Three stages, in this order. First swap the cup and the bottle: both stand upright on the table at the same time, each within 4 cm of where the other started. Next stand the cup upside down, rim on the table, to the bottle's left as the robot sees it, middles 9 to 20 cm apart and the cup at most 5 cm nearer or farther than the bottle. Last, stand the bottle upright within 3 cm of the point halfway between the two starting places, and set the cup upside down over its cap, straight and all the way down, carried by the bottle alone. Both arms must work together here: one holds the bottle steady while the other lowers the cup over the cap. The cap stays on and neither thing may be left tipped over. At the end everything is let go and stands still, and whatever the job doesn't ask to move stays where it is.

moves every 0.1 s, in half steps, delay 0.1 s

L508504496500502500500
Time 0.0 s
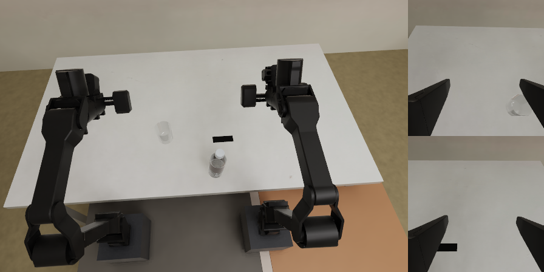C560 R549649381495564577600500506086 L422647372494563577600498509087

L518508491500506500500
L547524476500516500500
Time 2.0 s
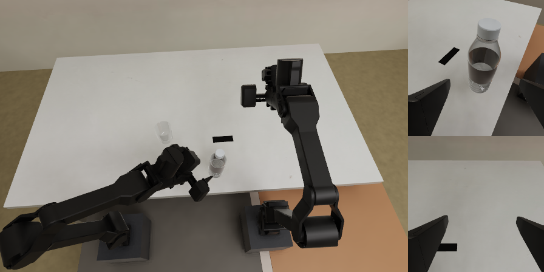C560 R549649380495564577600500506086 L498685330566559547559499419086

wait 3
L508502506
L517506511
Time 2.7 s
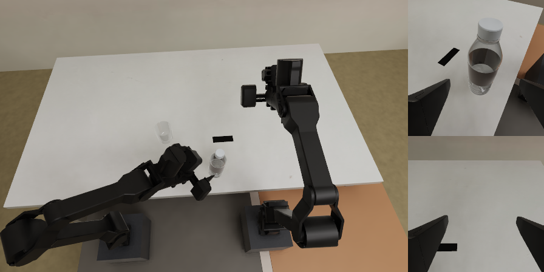C560 R549649380495564577600500506086 L502687333565559547559499419086

L552534535
L546532532
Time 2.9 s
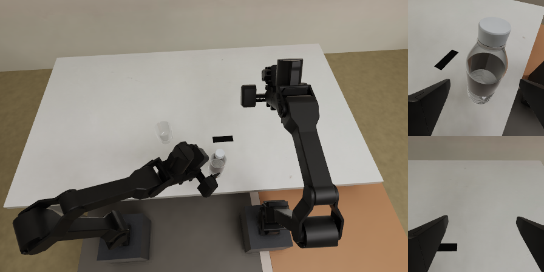C560 R549649380495564577600500506086 L507690336566559547559499419086

L531524522
L519514515
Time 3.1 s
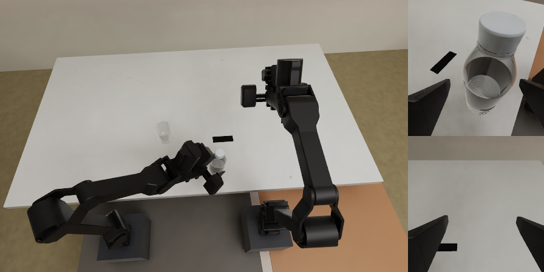C560 R549649380495564577600500506086 L510693339565559547559499419086

L508506508
L502502504
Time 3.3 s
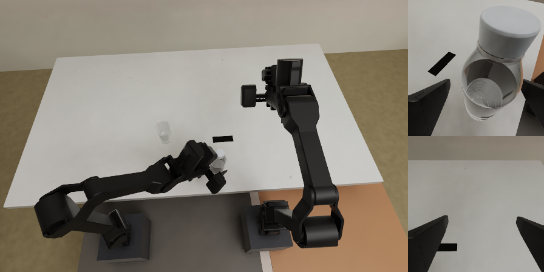C560 R549649380495564577600500506086 L511694339565559547559499419086

L502500502500500498494
L502500500500500498494
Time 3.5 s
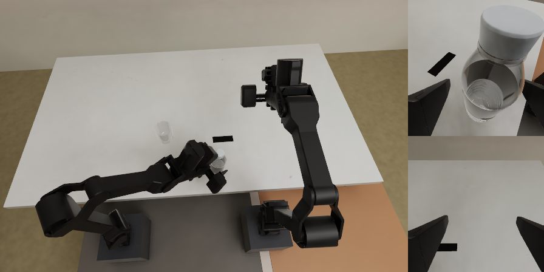C560 R549649380495564577600500506086 L511694339566559547559499419083

L502500500500500500488
L500500500500500500488
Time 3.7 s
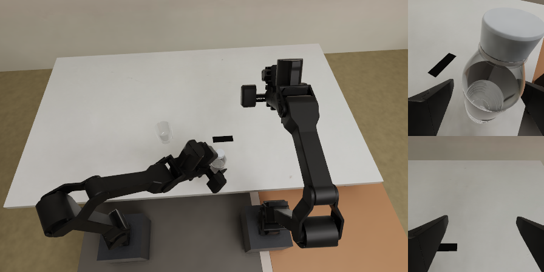C560 R549649380495564577600500506086 L511694340566559547559499419075

L500498500500500500488
L500502500500500500488
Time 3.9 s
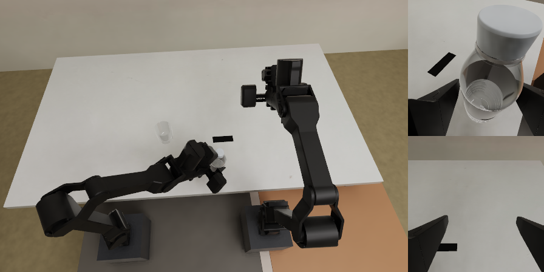C560 R549649380495564577600500506086 L511694340566559547559499419065

L500484502500500500488
L500470498500500500488
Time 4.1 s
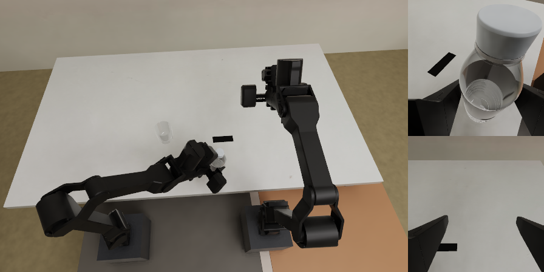C560 R549649380495564577600500506086 L511694340565559547559499419056

L500462500500500500494
L500462500500500500488
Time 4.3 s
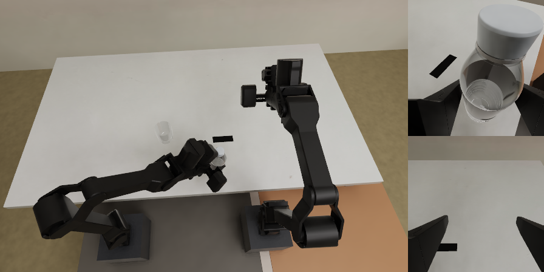C560 R549649380495564577600500506086 L512690339565559547559499419054

L500476500500500500488
L500492500500500500494
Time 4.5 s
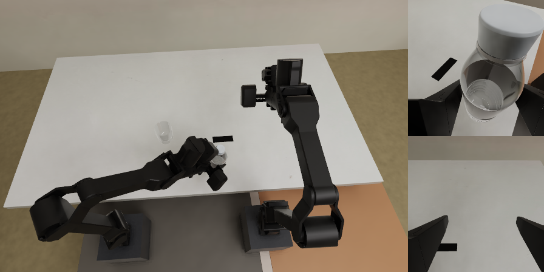C560 R549649380495564577600500506086 L512687340565559547559499419053

L500498500500500498488
L500498500500500498494
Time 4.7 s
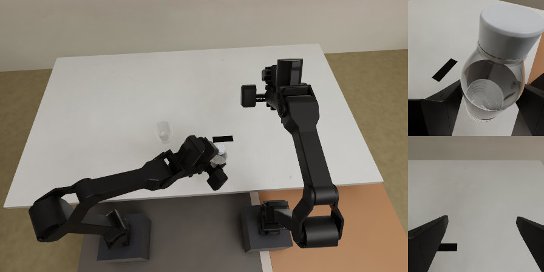C560 R549649380495564577600500506086 L512687340565559547559499419053

L500500500500500500494
L500498500502500500494
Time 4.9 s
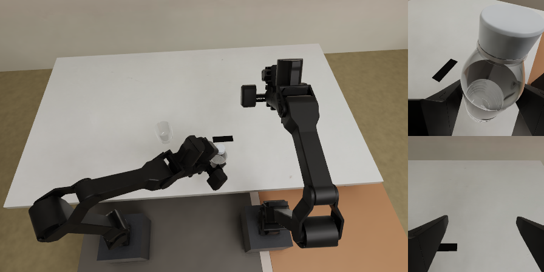C560 R549649380495564577600500506086 L512687340565559547559499419053

L500498500500500500504
hold
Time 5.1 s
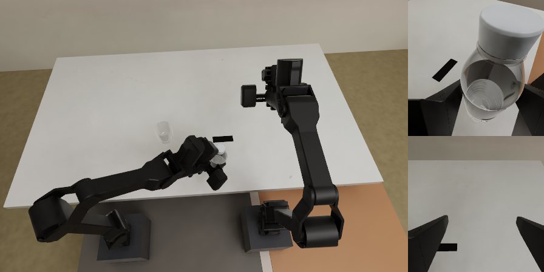C560 R549649380495564577600500506086 L512687340566559547559499419053

hold
hold
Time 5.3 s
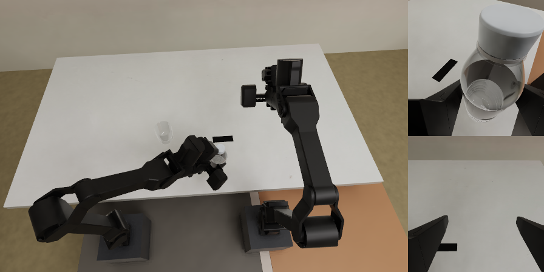C560 R549649380495564577600500506086 L512687340566559547559499419053

hold
R492504498500498500500 L490500497
R482510497500494500500 L480502493500498500500
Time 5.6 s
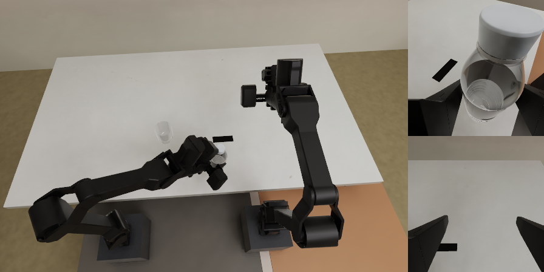C560 R549650380494564576600500507086 L511687339566559547559499419053

R452530492500484500500 L445502485500494500500
R425542490500476500500 L415502474500490500500
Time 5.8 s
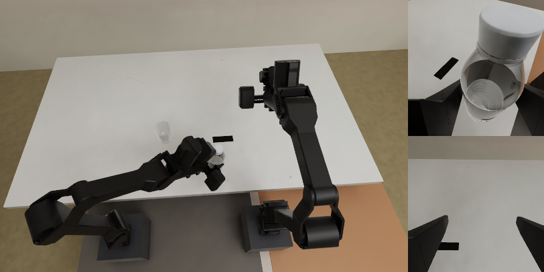C560 R545652380491564576599501511086 L507686338565559548560499420053

R401554485498468500500 L390504467500486500500
R393558485500466498500 L382504464500484500500
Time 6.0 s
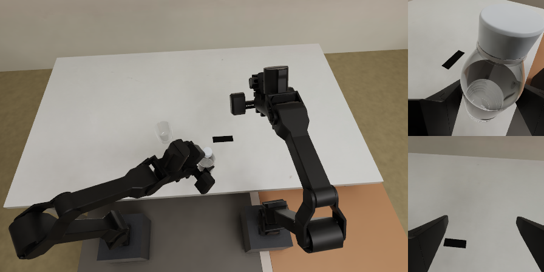C560 R535657378483565574598501522086 L496686335563558551563499423053

R389562484500466500500 L376504464500480500500
R389562484500466500500 L376504462500478502500
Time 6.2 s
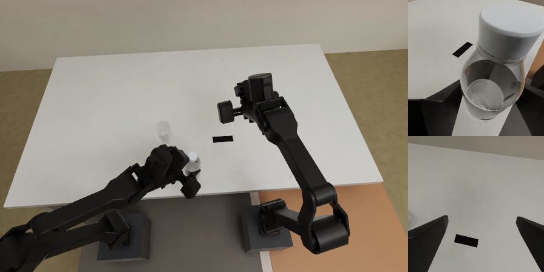C560 R523663377473564572594501534086 L484686331560558555569499427053

R391562481500468498500 L382504464500474502500
R391562483500468498500 L388502466500472500500
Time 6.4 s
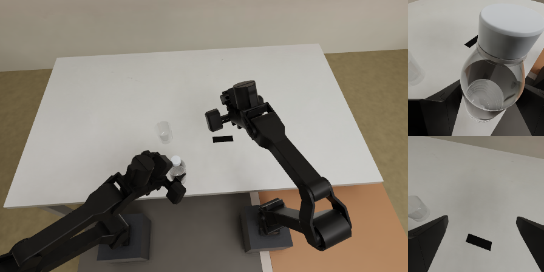C560 R512669375465565568589501545086 L472686328554559560575499433053

R389560484500470500500 L421504476500478500500
R391560483500470500500 L447502483498486500500
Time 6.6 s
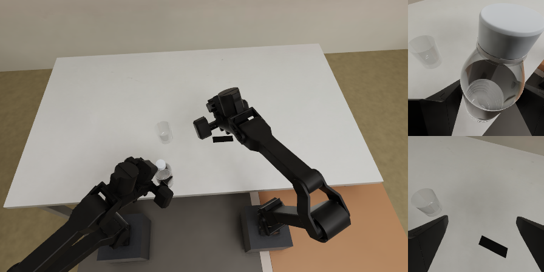C560 R502676374459565564584500554086 L462686325549558566581499441053

R389560482500472500500 L478498493500494500500
R391562483498474498500 L492498496
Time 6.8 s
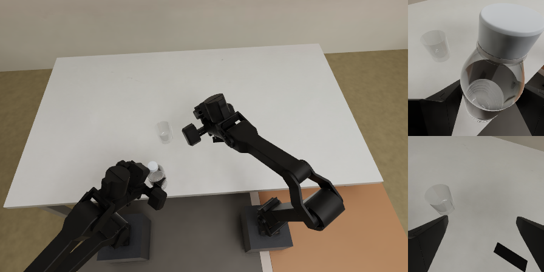C560 R490682372452565559578500562086 L460686324547559566582498443053

R395558483498476498500 L502500498
R399552485500478500500
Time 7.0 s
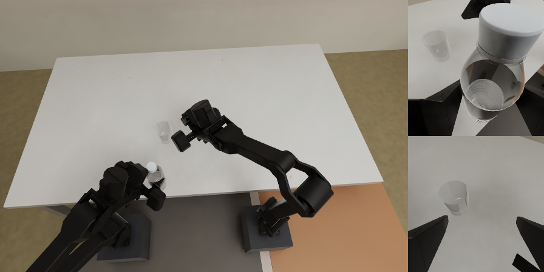C560 R480688370448566554572500569086 L460685324547557567582499443053

R427538490500484500500
R454526492500490500500
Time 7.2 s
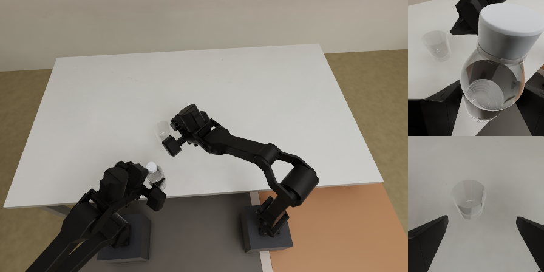C560 R471693368444566551568501573086 L460685324547557567582499443053

R482510499
R494504500
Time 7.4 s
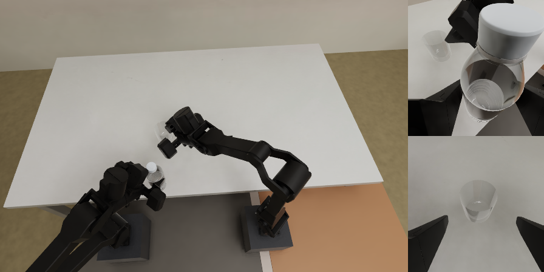C560 R469694368444566550567501575086 L460685324547557567582499443053

hold
hold
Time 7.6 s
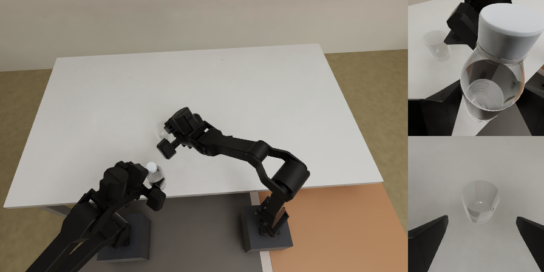C560 R469694368444566550567501574086 L460686324547557567582499443053

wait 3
R492504506
R487510513
R469524526
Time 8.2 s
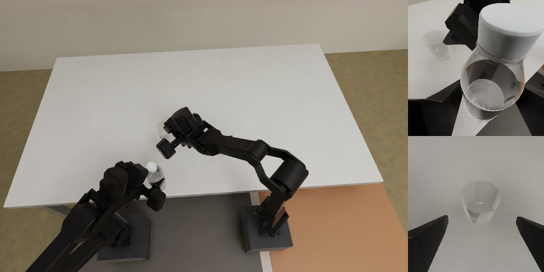C560 R468695369444566550567501574086 L460686324547557567582499443053

R456536538
R456542538
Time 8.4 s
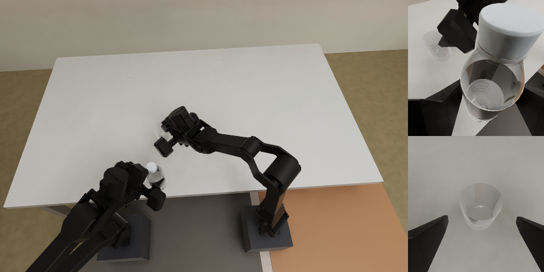C560 R463699373444566550567501574086 L460686324547557567582499443053

R462540534
R475528523
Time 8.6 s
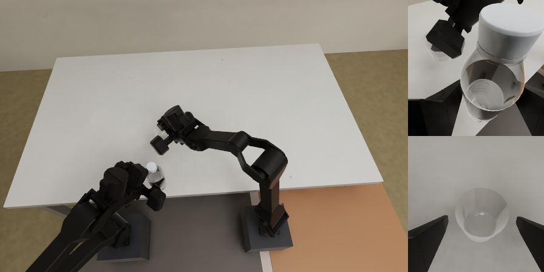C560 R459703376444566550567501575086 L460686324547557567582499443053

R483518513
R492506506
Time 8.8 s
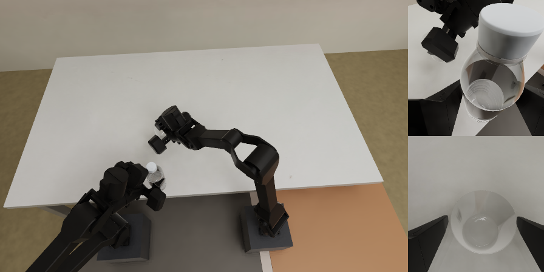C560 R458705378444566550567501575086 L460686324547557567582499443053

R498502502
R500500500502500500494
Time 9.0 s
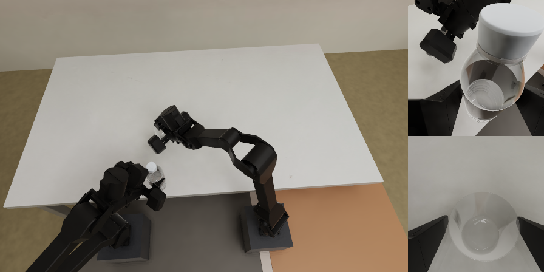C560 R457705378444566550567501575086 L460686324547557567582499443053

R500500502502500500494
R500502500500500500488
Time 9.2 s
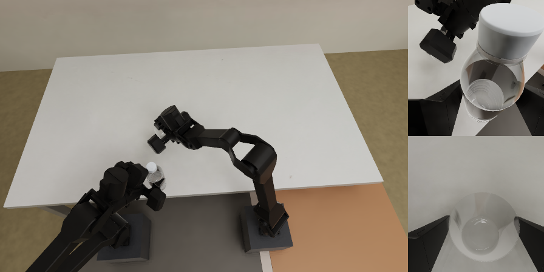C560 R457705378444566550567500575079 L460686324547557567582499443053

R500500500500500500488
R500500500500500500488
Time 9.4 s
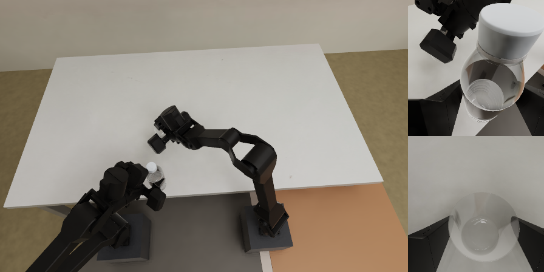C560 R457705378444566550567500575066 L460686324547557567582499443053

R500500500500500500488
R500484500500500500494
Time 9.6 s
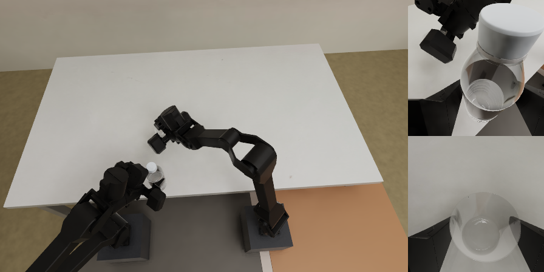C560 R457705378444566550567500575065 L460686324547557567582499443053

R502470500500500500488
R500460500500500500494
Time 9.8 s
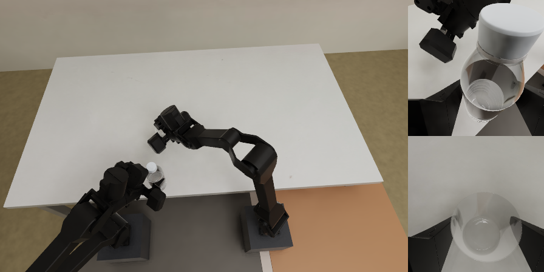C560 R458703378444566550567500575064 L460686324547557567582499443053

R500462498500500500494
R500478498500500500494
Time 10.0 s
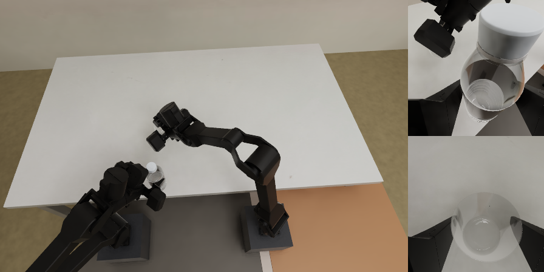C560 R458699378444566550567500575064 L460686324547557567582499443053

R500492500500500500504
hold
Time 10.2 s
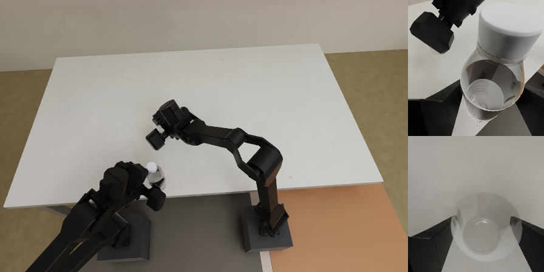C560 R458698378444566550567500575064 L460686324547557567582499443053

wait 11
R510500500 L500500502
R520502501500502500500
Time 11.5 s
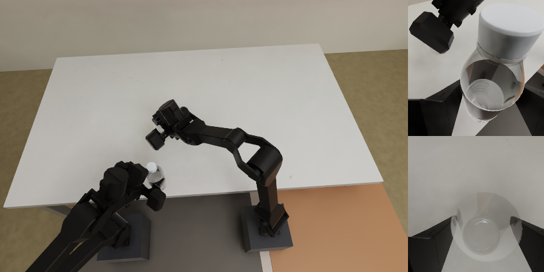C560 R458698378444566550567500575064 L460686324547557567582499443053

R554506491500508500500 L491500522500490500500
R579508480500510500500 L484502541500482500500
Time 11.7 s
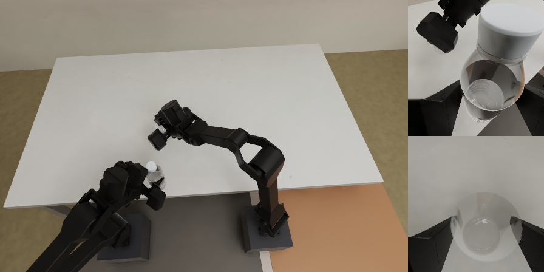C560 R462698378445566551568500573064 L459686325546558568583499445053

R600512459500510500500 L463502570500468500500
R605510443500510500500 L448504589500458500500
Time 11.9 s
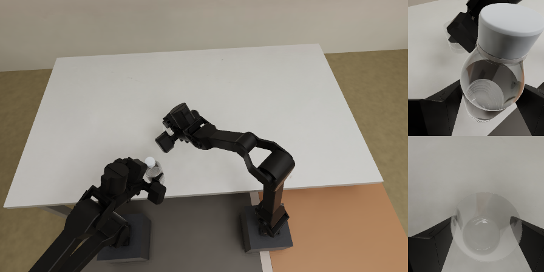C560 R472699374447566553571500571064 L456686332539558572589499454053

R603508431500508500500 L453504604500462500500
R600508427500506500500 L467504610500470500500
